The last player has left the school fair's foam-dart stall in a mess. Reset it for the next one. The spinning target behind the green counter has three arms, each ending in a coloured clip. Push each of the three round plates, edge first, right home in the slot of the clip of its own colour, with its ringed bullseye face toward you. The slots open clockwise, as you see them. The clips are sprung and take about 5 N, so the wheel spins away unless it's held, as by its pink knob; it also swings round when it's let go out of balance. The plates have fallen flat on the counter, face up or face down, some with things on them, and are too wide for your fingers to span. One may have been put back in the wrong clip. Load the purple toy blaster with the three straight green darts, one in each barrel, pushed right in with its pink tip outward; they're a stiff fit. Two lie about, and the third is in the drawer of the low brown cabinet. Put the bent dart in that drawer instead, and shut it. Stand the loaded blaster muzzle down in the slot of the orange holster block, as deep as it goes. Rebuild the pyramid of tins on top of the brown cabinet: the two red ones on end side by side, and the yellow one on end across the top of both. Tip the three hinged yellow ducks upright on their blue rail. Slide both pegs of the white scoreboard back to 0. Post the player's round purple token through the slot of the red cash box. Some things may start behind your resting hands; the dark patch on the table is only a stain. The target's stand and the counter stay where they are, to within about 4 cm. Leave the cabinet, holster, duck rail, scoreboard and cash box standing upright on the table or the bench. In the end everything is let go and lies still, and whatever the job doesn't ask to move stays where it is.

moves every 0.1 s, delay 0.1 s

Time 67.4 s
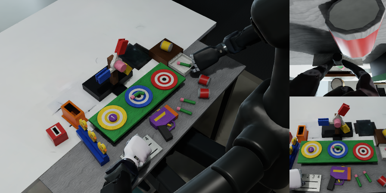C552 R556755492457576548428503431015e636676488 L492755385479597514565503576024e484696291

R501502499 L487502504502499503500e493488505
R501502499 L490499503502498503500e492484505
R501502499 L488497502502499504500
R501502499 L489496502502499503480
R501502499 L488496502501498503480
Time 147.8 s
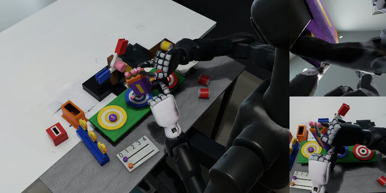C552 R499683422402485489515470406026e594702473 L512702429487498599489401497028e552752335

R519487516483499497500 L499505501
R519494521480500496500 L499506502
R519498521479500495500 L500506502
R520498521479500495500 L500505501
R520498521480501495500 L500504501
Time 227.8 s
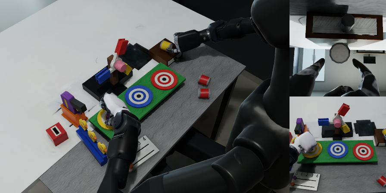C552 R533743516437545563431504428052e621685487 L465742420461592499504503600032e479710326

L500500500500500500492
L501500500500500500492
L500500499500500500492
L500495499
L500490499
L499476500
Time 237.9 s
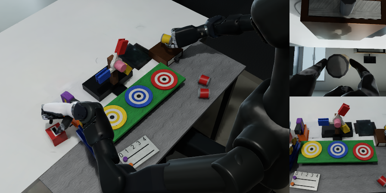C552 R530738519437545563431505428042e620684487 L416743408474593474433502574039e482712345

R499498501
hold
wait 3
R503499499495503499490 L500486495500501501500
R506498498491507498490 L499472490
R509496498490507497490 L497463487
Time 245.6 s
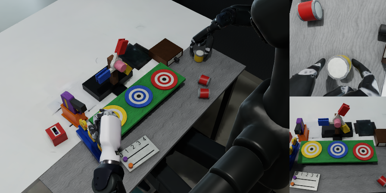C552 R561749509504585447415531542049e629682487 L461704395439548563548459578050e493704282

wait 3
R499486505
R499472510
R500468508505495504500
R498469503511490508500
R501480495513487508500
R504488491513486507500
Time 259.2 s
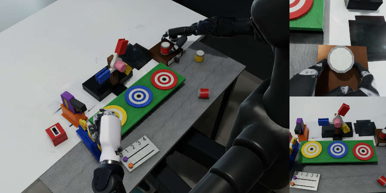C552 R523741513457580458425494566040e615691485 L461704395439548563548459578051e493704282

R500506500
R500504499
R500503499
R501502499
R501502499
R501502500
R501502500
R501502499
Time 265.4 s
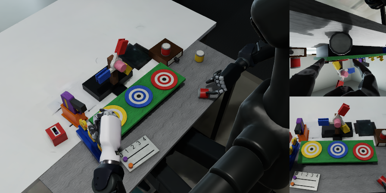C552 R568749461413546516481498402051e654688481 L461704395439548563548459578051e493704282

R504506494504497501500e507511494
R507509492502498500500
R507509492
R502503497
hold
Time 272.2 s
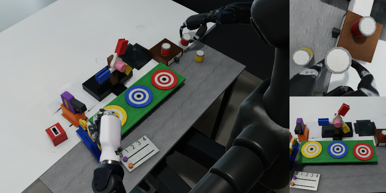C552 R546734519474595481411484543039e632678488 L461704395439548563548459578051e493704282

R471502502487512495490
R472502500489510496490
R475501499492507498490
R482504498495504499490
R488507499496503499490
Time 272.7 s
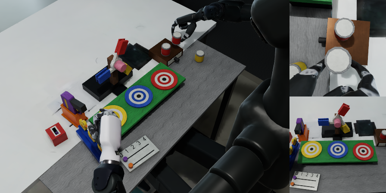C552 R535734522475591467422501562039e619679488 L461704395439548563548459578052e493704282

R491508498497503499490
R494506499
R494505498498501499490
R495506500497502499490
R493507500497502499490
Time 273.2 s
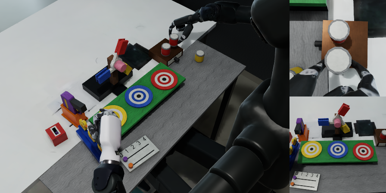C552 R533737523476590464425506565039e615681487 L461704395439548563548459578052e493704282

R493507499
R494504498
R496502497
R498501498
hold
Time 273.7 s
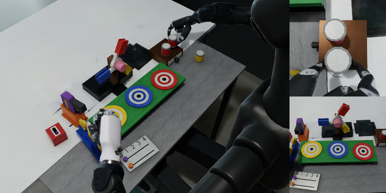C552 R531739523476590463426508567039e612682486 L461704395439548563548459578052e493704282

hold
R498502498
R496504496
R495506494
R495507493
R497507496
R500507498
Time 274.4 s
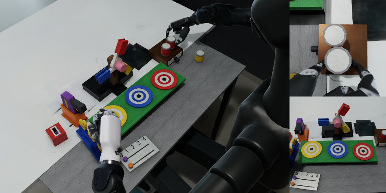C552 R529739521476589462425507566039e611683486 L461704395439548563548459578052e493704282

R500507499
R501507500
R501506501
R501504500
R500503500
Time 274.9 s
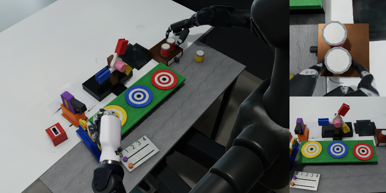C552 R529741521476589462426508566039e610684486 L461704395439548563548459578052e493704282

hold
R500502500
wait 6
R500500500501501500522
R500500500501501500522
R501500499500500500511
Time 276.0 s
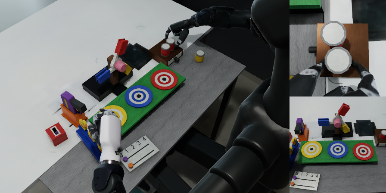C552 R529742521475589463425507566044e610684485 L461704395439548563548459578052e493704282

R502501501
R502500501
R502500501
hold
hold
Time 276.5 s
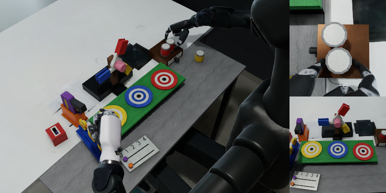C552 R529742521475589463426507566049e611684486 L461704395439548563548459578052e493704282

R503486503
R505472506
R511467507
R513466505
R516471501500500502500
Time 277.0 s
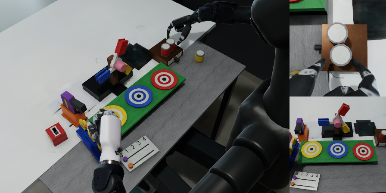C552 R531736521476590463426508566049e614681487 L461704395439548563548459578052e493704282

R518474501
R528483498499501502500
R536490494498501502500
R543497492498501502500
R534502498
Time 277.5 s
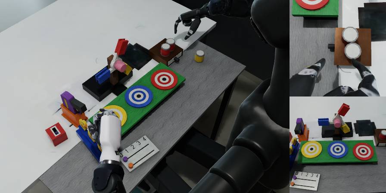C552 R541726518472588461424505565049e628674488 L461704395439548563548459578052e493704282

R532513498498502500500
R530519495
R532525490497501501500
R527521493
R522521496498501500506
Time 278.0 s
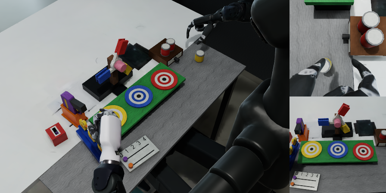C552 R552730516470587460425505566049e640675487 L461704395439548563548459578052e493704282

R515519496499500501506
R513519495
R509513497
R507511497
R505509498
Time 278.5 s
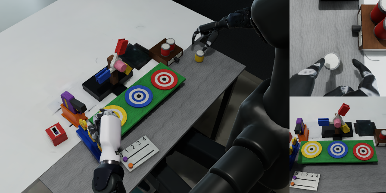C552 R560738514470586459426505567051e645678486 L461704395439548563548459578052e493704282

R506509498
R505508498499500501500
R505508498
R505509498
R505508498
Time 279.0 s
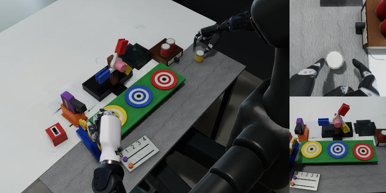C552 R562742514469586459426505567051e646680485 L461704395439548563548459578052e493704282

R503505498
R501503499
hold
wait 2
R499506498
R500513496
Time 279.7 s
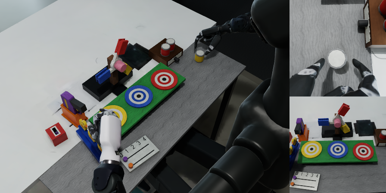C552 R563743513468585459426505567052e646681485 L461704395439548563548459578052e493704282

R499516494
R498516493
R497513494
R497511495
R498508496499499500469
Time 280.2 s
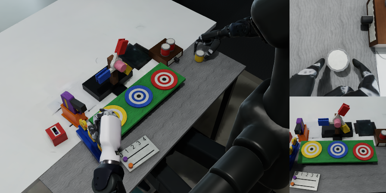C552 R563749512469586459426505567052e646683485 L461704395439548563548459578052e493704282

R498504498499499500469
R499502499500500500484
R499501499500500500489
R499501498499500500489
R499501498499500500489
R499493498
R499484498
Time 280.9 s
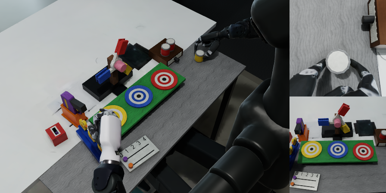C552 R562750512468585459426505567041e645684484 L461704395439548563548459578052e493704282

R499471500
R501462504
R500469506
R500482506
R500492504
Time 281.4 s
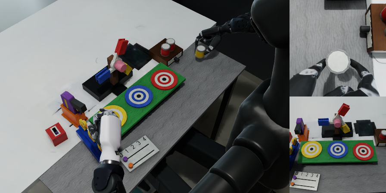C552 R562741510469585458425506566041e648679485 L461704395439548563548459578052e493704282

R500496502
R500496501
R500497501
R500497501
hold
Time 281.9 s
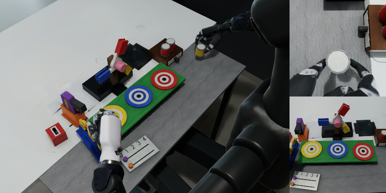C552 R562740511468585458425505566041e648678485 L461704395439548563548459578052e493704282

hold
hold
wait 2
R486486502500499500490
R471472504500498499490
R456462507501497501490
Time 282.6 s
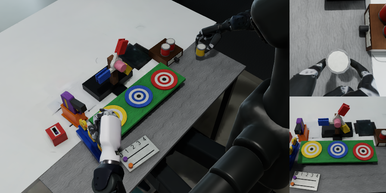C552 R562739511470585457426507566041e648677485 L461704395439548563548459578052e493704282

R447459507502496503490
R449466505501496503490
R452472503501496502490
R458478502501496501490
R460484501501496501490
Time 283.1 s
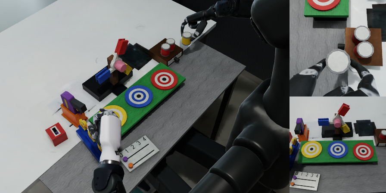C552 R543724515472585456423508563041e632674488 L461704395439548563548459578052e493704282

R463489501501497501490
R468493500
R472495498501497501490
R479497498501497500490
R485502498
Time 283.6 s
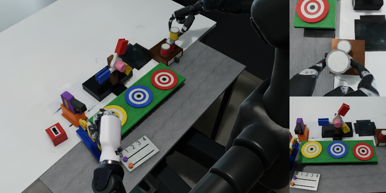C552 R531720517473585455422507562041e619673488 L461704395439548563548459578052e493704282

R488506498
R491508499
R493509499
R494509499500498500490
R495510499
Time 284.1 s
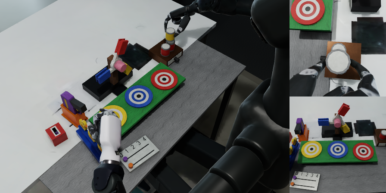C552 R527722517473585455421507561041e614675488 L461704395439548563548459578052e493704282

R495510499
R497508498
R498506497
R499504498
R500504499
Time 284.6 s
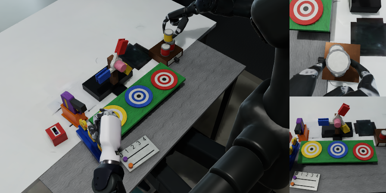C552 R525723517473585455421507561041e612676487 L461704395439548563548459578052e493704282

R500504499
R500504499
R500503499
hold
hold
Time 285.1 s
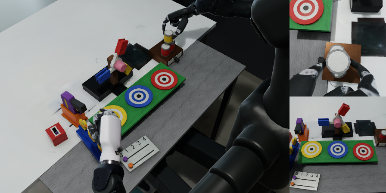C552 R525724516474585455420507560041e612676487 L461704395439548563548459578052e493704282

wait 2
R500503500
R500506499501500501490
R501508498
R501506498
R501505499
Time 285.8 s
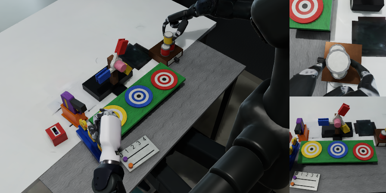C552 R526726516473586455420506560041e612678487 L461704395439548563548459578052e493704282

R500504500
R500504500
R500504500
R499502501
R500501501
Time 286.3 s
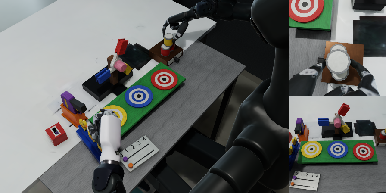C552 R526728515473585455420506560041e612679487 L461704395439548563548459578052e493704282

hold
hold
R500501501501500500521
R500501501501500500521
R500501500500500500511
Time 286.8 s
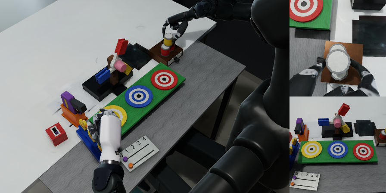C552 R526728516473586456420506560045e612679487 L461704395439548563548459578052e493704282

hold
hold
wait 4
R503485504
R507472508
R505464502506496499500
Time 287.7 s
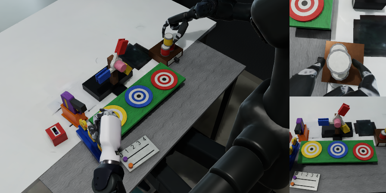C552 R526728515475586455420507559049e612678487 L461704395439548563548459578052e493704282

R501461494512492499500
R495467483515488499500
R494475479516487499500
R493483477516486499500
R493488477516486498500
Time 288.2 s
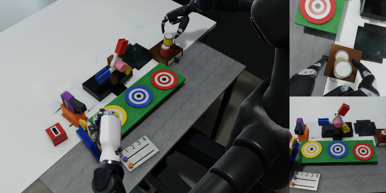C552 R526717509483593467411501546049e616670488 L461704395439548563548459578052e493704282

R492493477515487498460
R491495475515487499460
R491498474516486499468
R491501473516486498490
R490504473515486498500
